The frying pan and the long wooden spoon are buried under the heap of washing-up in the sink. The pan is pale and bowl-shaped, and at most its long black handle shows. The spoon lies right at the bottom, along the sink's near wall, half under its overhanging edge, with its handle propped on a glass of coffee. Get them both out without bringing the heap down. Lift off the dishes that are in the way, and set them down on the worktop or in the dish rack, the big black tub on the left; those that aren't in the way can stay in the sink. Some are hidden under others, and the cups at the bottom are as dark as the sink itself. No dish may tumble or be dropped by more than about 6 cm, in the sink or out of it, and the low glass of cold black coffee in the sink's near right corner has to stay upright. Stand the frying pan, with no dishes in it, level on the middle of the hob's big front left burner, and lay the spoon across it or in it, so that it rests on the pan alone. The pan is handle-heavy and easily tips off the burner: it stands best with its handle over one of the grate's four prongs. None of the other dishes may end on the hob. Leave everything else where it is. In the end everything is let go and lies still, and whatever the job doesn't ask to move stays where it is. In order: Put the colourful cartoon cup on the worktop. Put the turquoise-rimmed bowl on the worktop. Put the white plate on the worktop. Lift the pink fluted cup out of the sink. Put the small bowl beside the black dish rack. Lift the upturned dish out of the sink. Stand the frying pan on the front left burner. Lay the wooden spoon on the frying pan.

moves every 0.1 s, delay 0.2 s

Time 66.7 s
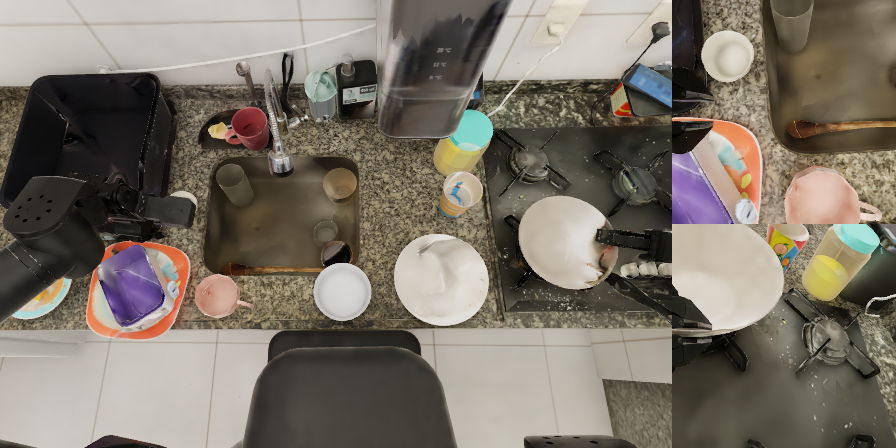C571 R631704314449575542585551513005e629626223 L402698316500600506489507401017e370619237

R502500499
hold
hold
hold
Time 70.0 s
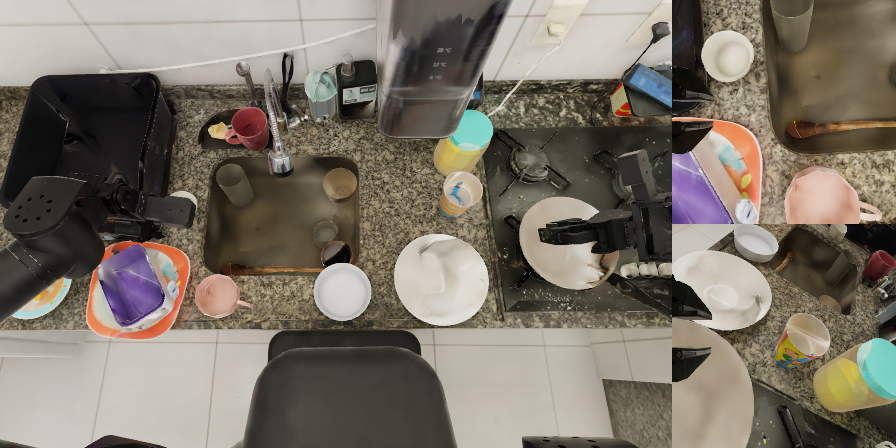C571 R588689311437575519572548550024e628626224 L402698316500600506489507401017e370619237

R432516508504485501500
R432520507503486501500
R433522505503486501500
R434523505503486501500
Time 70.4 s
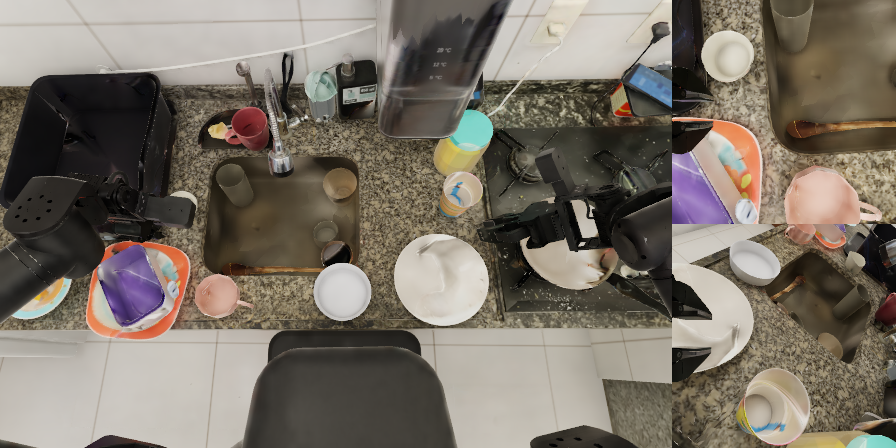C571 R561696313432573509559547565024e621644234 L402698316500600507489507401017e370619237

R434523504502486501500
R434523504502487501500
R435524505502487500500
R435525505502487499500
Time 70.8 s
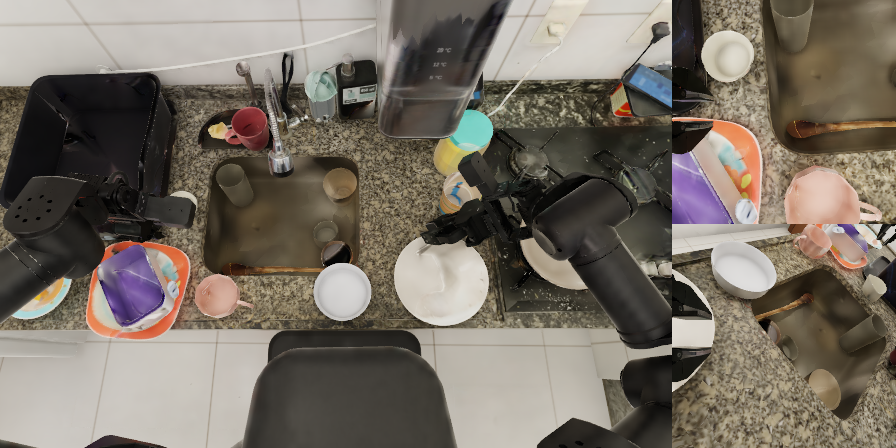C571 R538705315431572500547545576024e611655245 L402698316500600507489507401017e370619237

R435524504502487499500
R435525505501488499500
R437526506499488499500e446512531
R439530505498488499500e441509529
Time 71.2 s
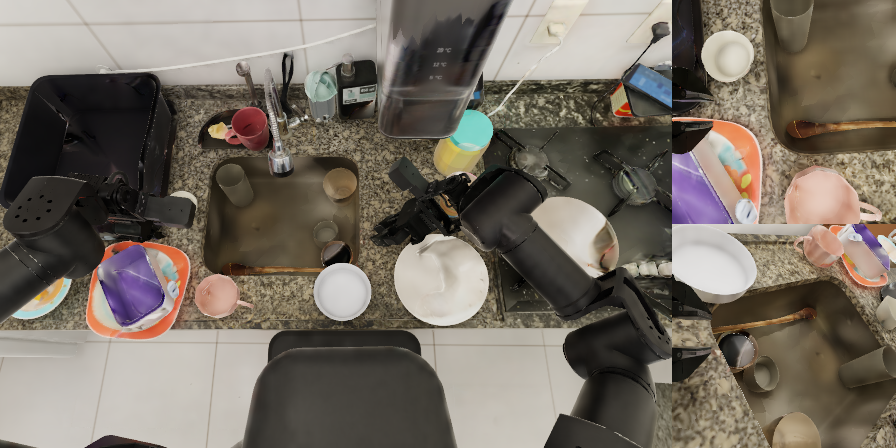C571 R509716317433573489532542585024e592662259 L402698316500600507489507401017e370619237

R440534504497489498500
R448539498497491498500
R454540493498492498500
R468539487499495499500
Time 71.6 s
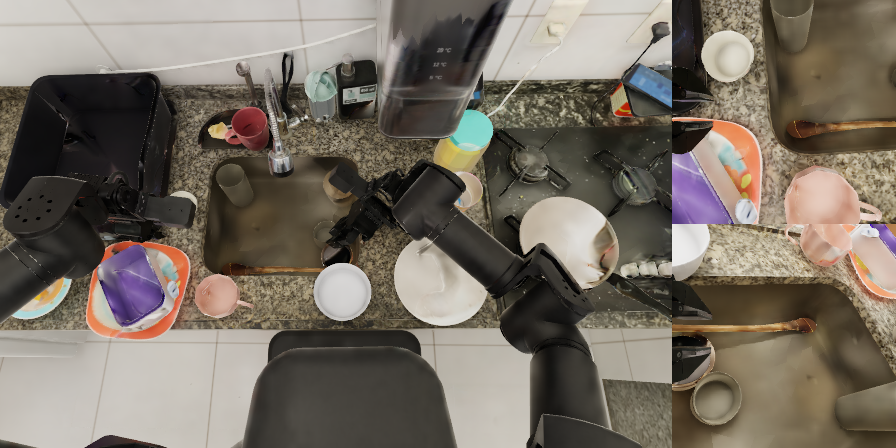C571 R485729318437574476519545588024e571665268 L402698316500600507489507401017e370619237

R475533483501496500500
R487526485
R492518487
R497509494
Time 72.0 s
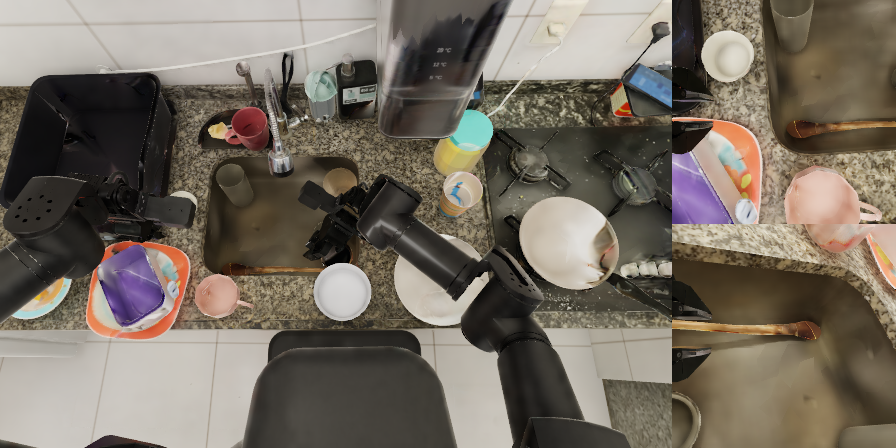C571 R475743312438574473514544589024e559668268 L402698316500600507489507401017e370619237

R499503498
hold
hold
R497506498
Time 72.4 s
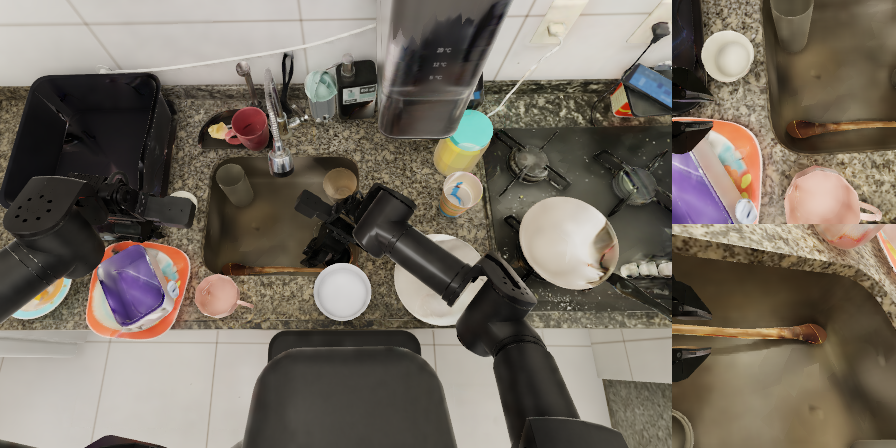C571 R474745311439574472514544588024e557669267 L402698316500600507489507401017e370619237

R494511495501500501500
R490515491
R489518490
R489516491
R490514492
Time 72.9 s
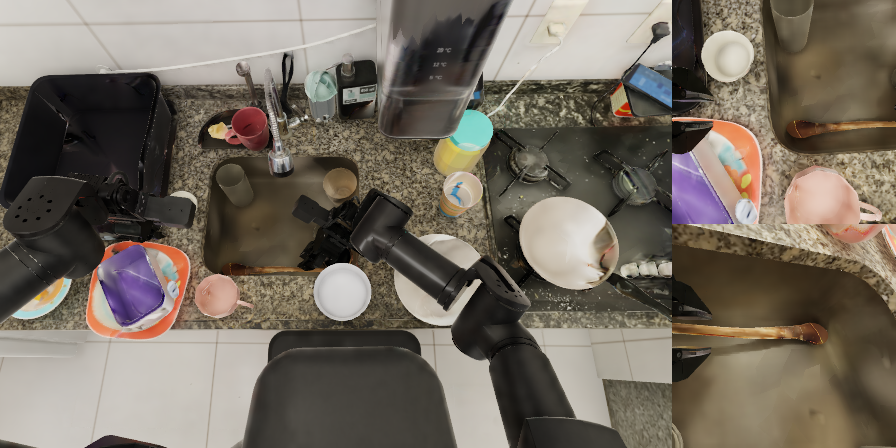C571 R471749309438574473513544589024e555671266 L402698316500600507489507401017e370619237

R492512495
R492511495
R496507497e494497503
R498503499e499496504
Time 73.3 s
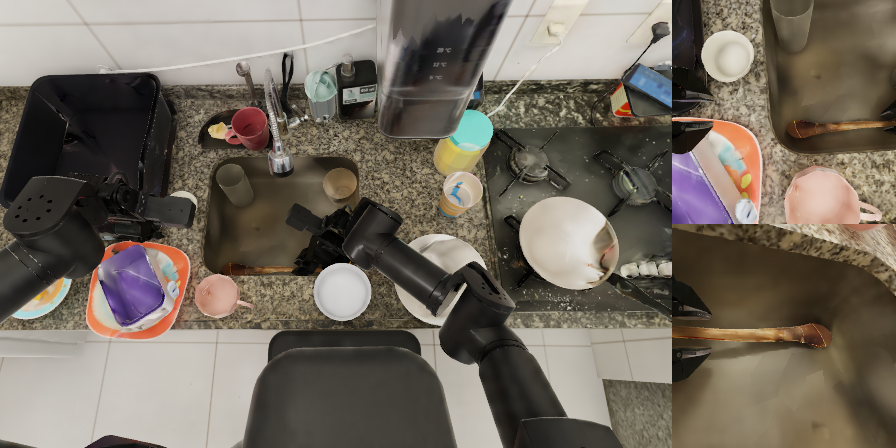C571 R467754306438573473513544589024e550672265 L402698316500600507489507401017e370619237

R502500502500500499476
R502500502500500499476
R501500500500500500485
R501500500500500500490
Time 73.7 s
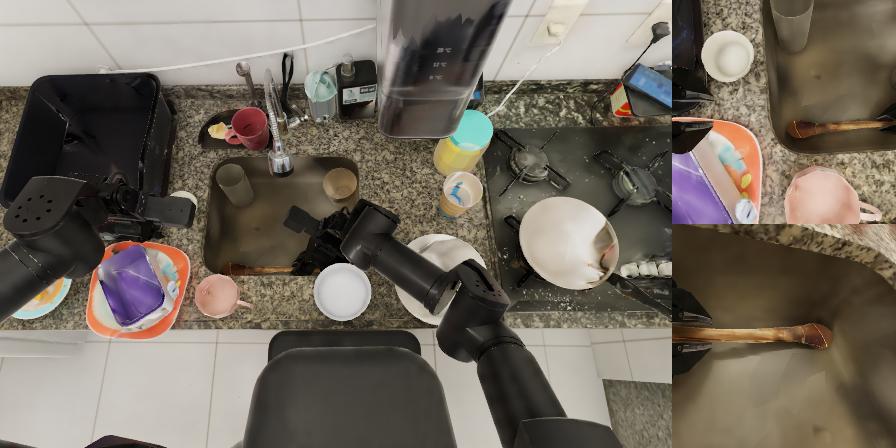C571 R466755306438574473513544589011e549671265 L402698316500600507489507401017e370619237

R500500500500500500490
R500500500500500500490
R501500500
hold
R500500500
R500501500
R498496504502500498490
R495492507504499497490
R491486510506497496490
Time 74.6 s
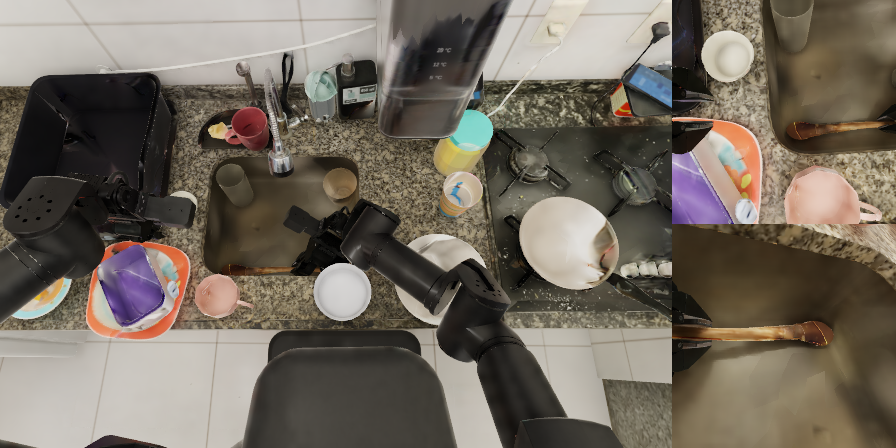C571 R466755306439574473514543589011e549670266 L402698316500600507489507401017e370619237

R490483511507496495490
R490478513508496494490
R493477513509496493490
R501471513510497492490
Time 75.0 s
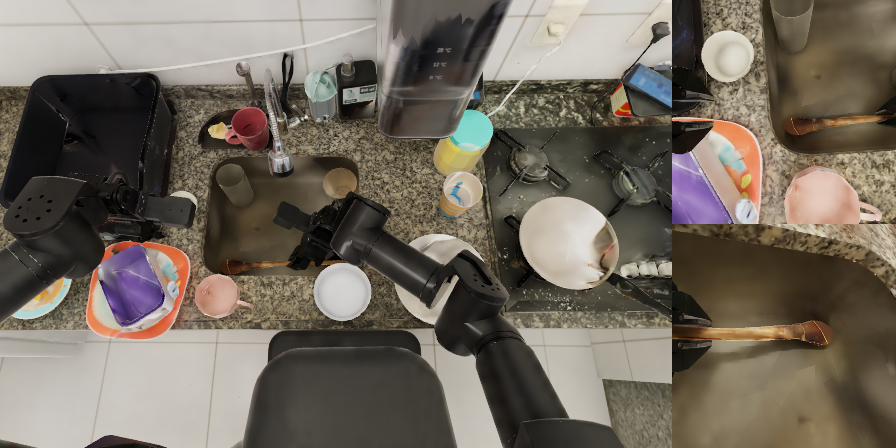C571 R464749310446581478514534593011e548667269 L402698316500600507489507401017e370619237

R508466512511499492490
R521466511509503496490
R529468508507505499490e540496503
R527478505504505500490e534497500
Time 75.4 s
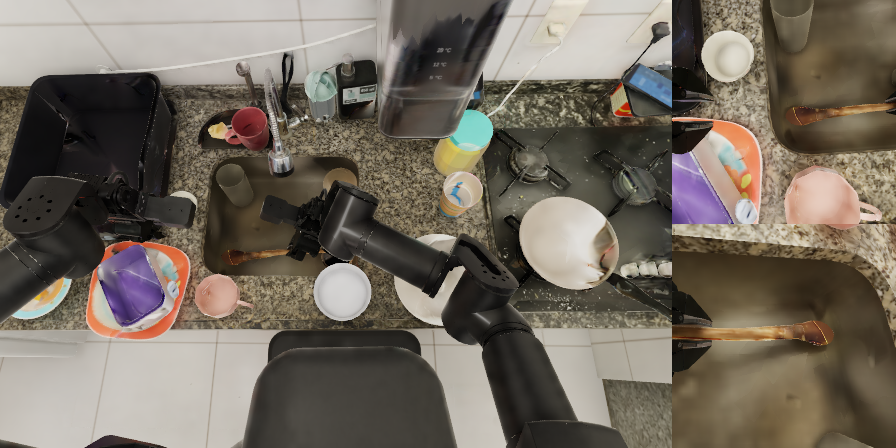C571 R467737315454588490516520597011e553664272 L402698316500600507489507401017e370619237

R518485503502504501490
R507492500
R502498499
R498499499
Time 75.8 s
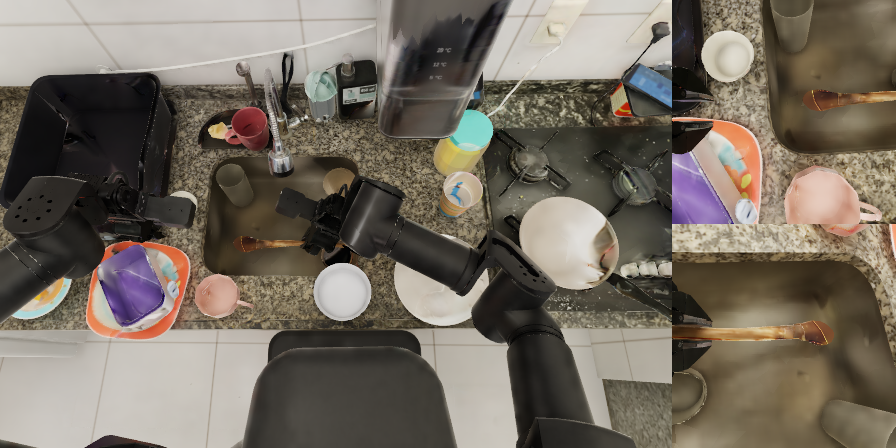C571 R476731317454588496522516596011e563663272 L402698316500600507489507401017e370619237

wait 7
R506498500500502501490
R513495501500503501490
R528490501500507502490
R536484500501510504490
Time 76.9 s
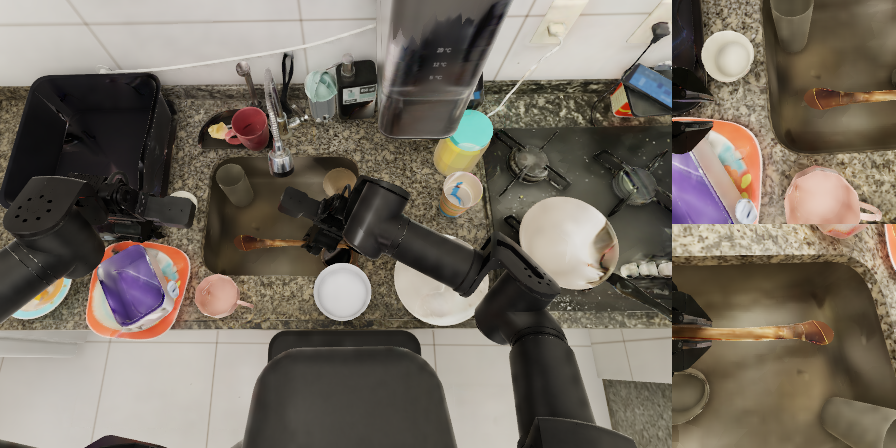C571 R477730317452588496523517596011e566664271 L402698316500600507489507401017e370619237

R549480498501513506490
R556478495501515506490
R562478494502517506490
R561477492502517507490
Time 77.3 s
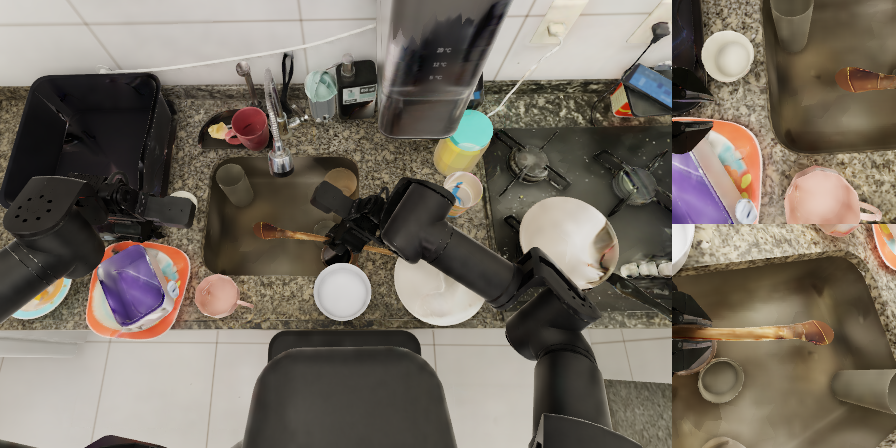C571 R495722317447584507539517591011e582667260 L402698316500600507489507401017e370619237

R562479490502517506490
R563479490502517506490
R563479490502517506490e540492446
R564479491503517505490e538486446
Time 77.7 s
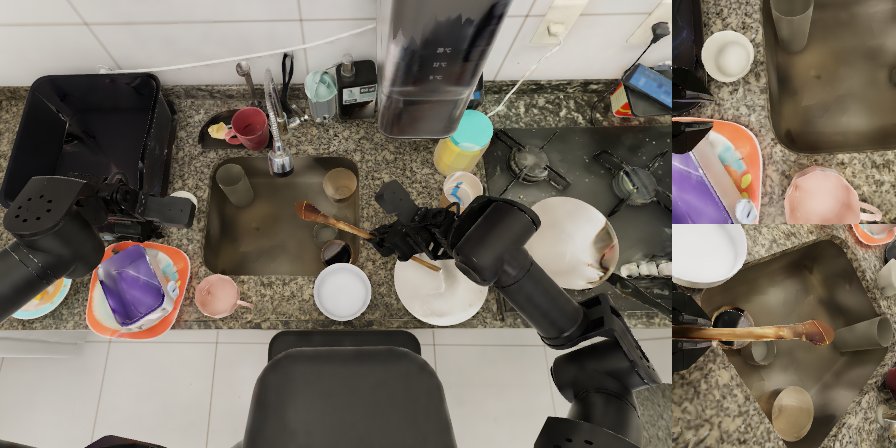C571 R519712314442578522557520580011e600669242 L402698316500600507489507401017e370619237

R565479490503517504490
R564480488503517505490
R564480488502517505490
R564481488502518504490
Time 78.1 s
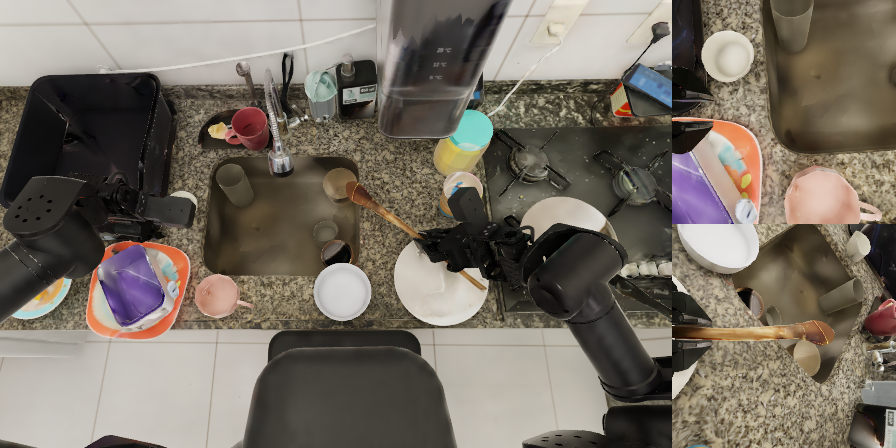C571 R543702311442572539572522565011e612665221 L402698316500600507489507401017e370619237

R564480488502518504490
R564480487502518504490
R565482488502519504490
R564485488502519505490
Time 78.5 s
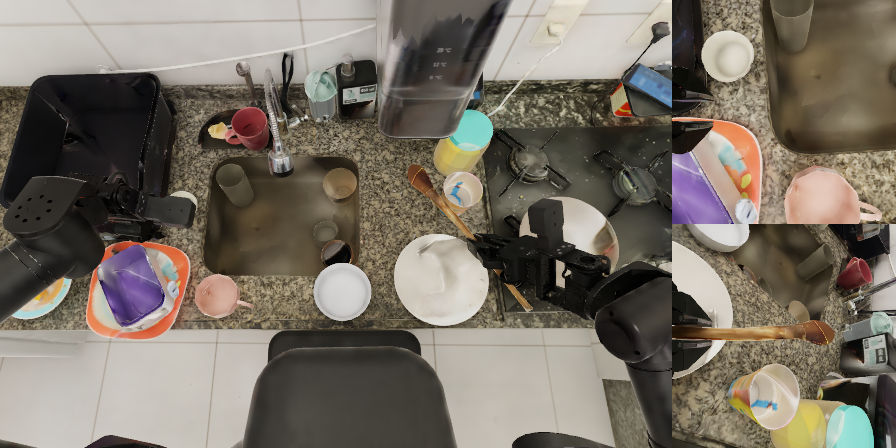C571 R569693307449566555585526547011e614662201 L402698316500600507489507401017e370619237

R565493488501519505490
R567499489500520504490
R561508491498519504490
R554514493497517504490
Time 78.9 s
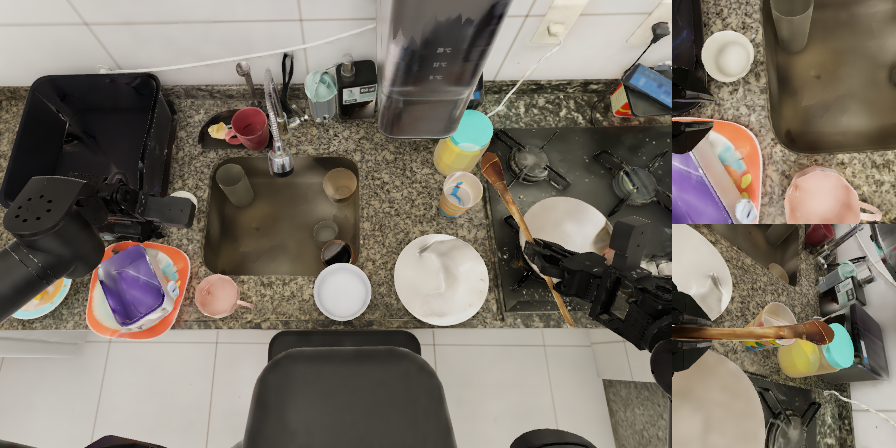C571 R591689304460562567591530527011e610663189 L402698316500600507489507401017e370619237

R538516496497512502490
R526515498498508501490e500498497
R512514500499504501490e500498497
R504515498
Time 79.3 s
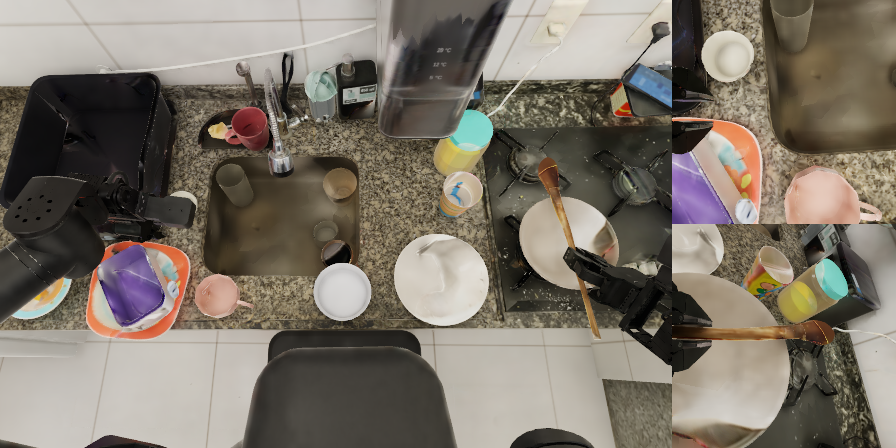C571 R610694302471563572594535506011e607665186 L402698316500600507489507401017e370619237

R499509499
R499504499
hold
hold
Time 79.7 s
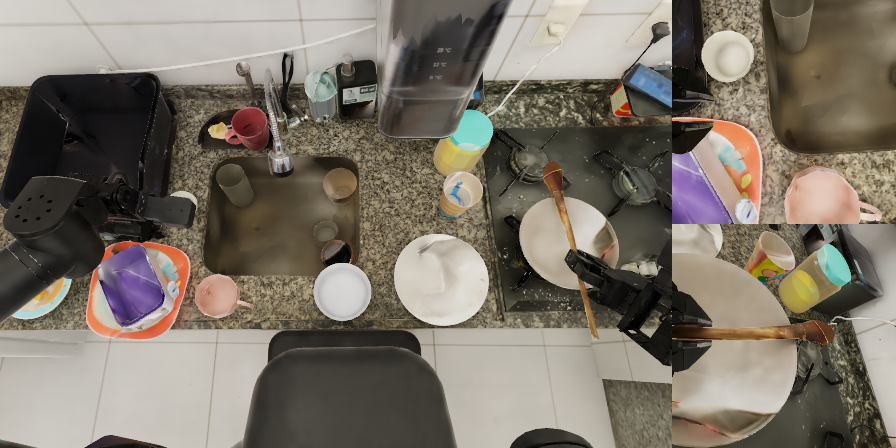C571 R612698302473564572593536504011e607665185 L402698316500600507489507401017e370619237

R500501500500499500518
R500501500500500500518
R500500500500500499515
R499500500500500500505
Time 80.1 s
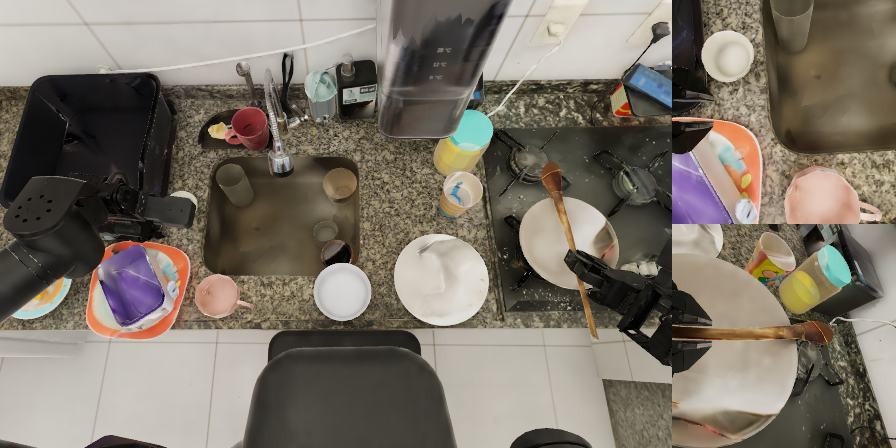C571 R612699302473564572593535504024e607664185 L402698316500600507489507401017e370619237

R500495498
R502489496
R504480493
R505475490
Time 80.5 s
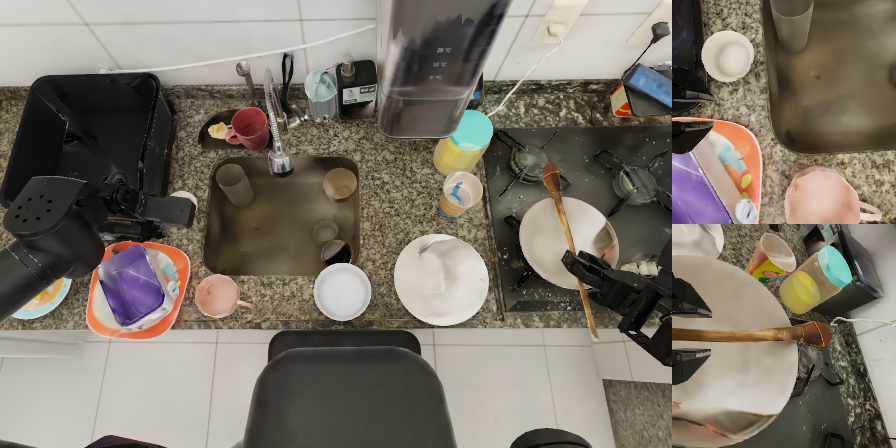C571 R612697301472564572593536504028e607664185 L402698316500600507489507401017e370619237

R505470490
R506468490
R506467491e512481494
R506466492e514476491
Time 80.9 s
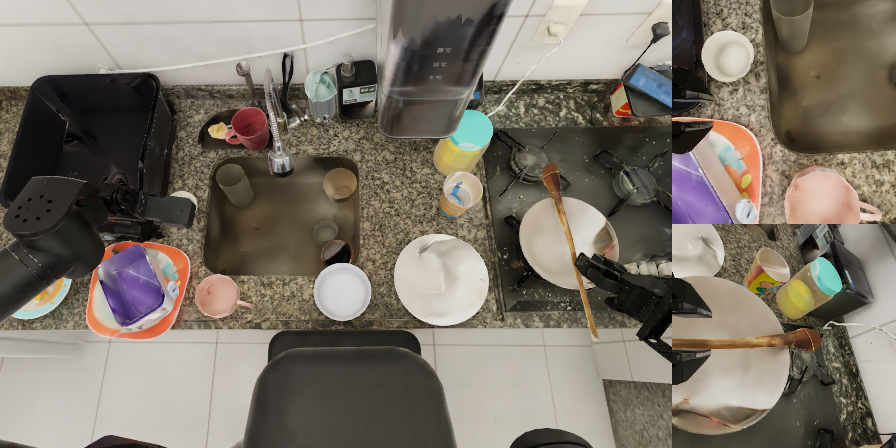C571 R613686296472564572593536504028e609661184 L402698316500600507489507401017e370619237

R506476492
R505484494
R503492497e505488494
R502497499e504490494
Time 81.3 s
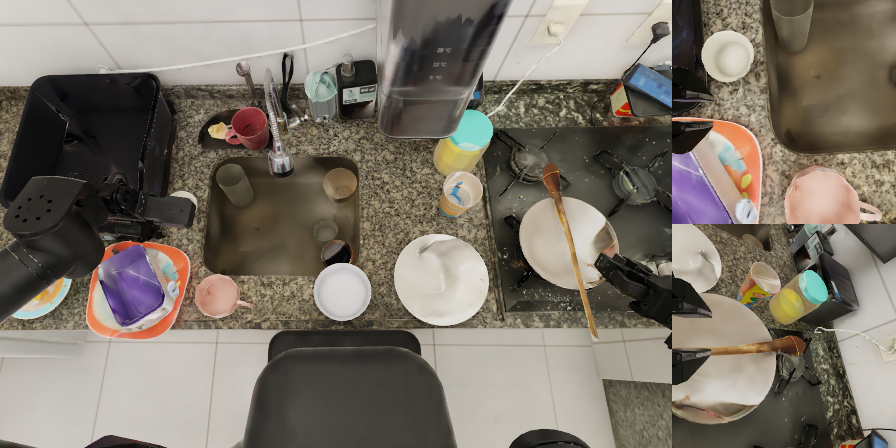C571 R615676294472564572593536504028e612656182 L402698316500600507489507401017e370619237

R501502499
hold
hold
hold
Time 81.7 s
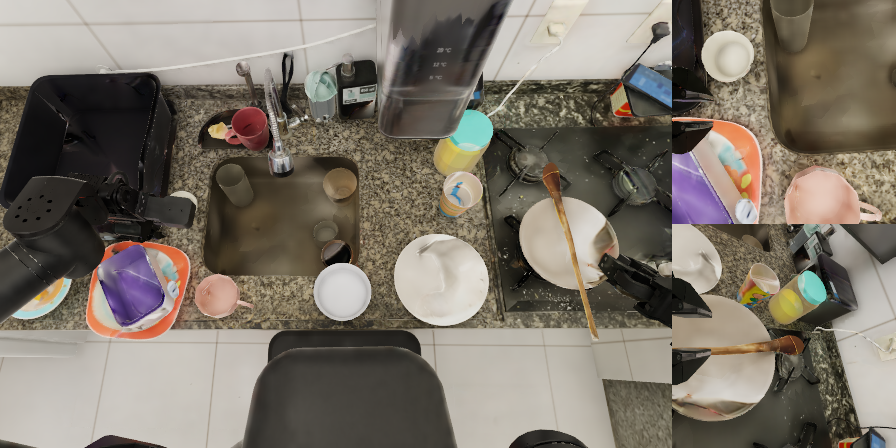C571 R615675293473564572593536504028e613653181 L402698316500600507489507401017e370619237

hold
hold
hold
hold
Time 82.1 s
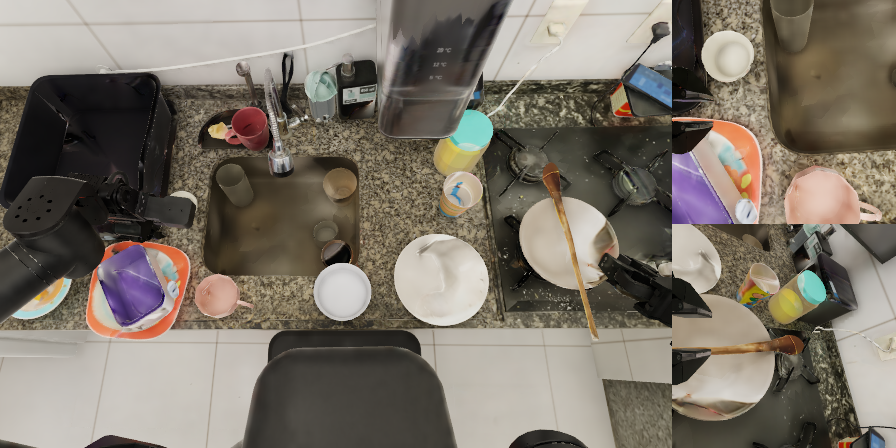C571 R615675294473564572593536504028e613653181 L402698316500600507489507401017e370619237

hold
hold
hold
hold
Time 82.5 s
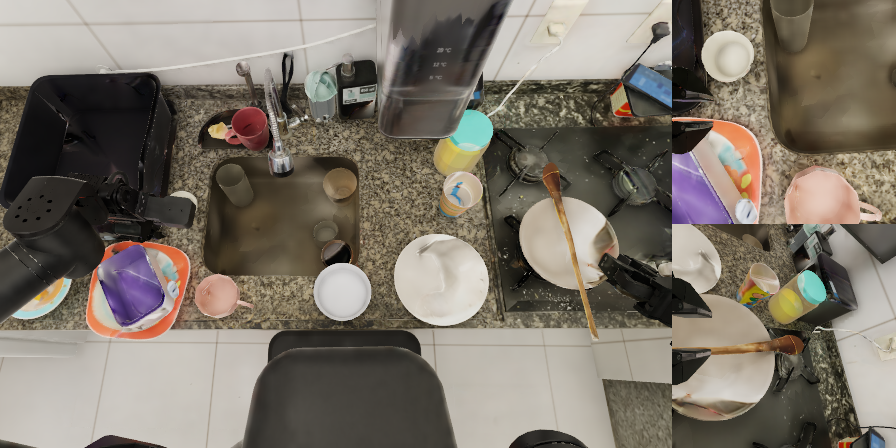C571 R615675294473564572593535504028e613653181 L402698316500600507489507401017e370619237

hold
hold
hold
hold
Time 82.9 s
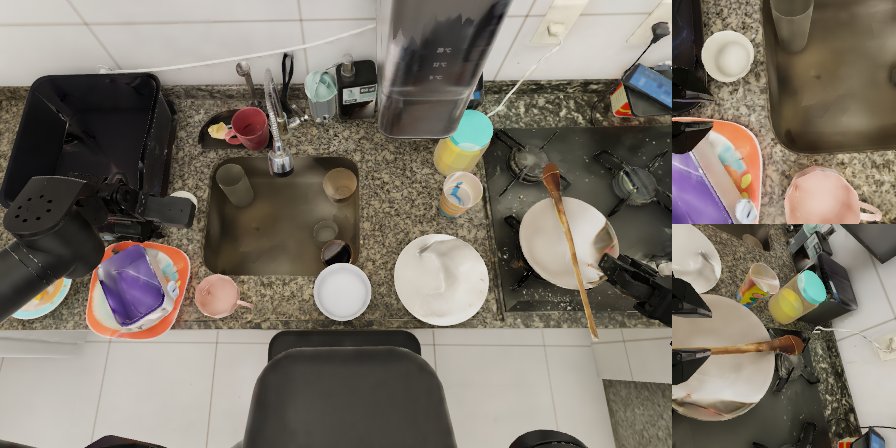C571 R615675294473564572593535504028e613653181 L402698316500600507489507401017e370619237

done
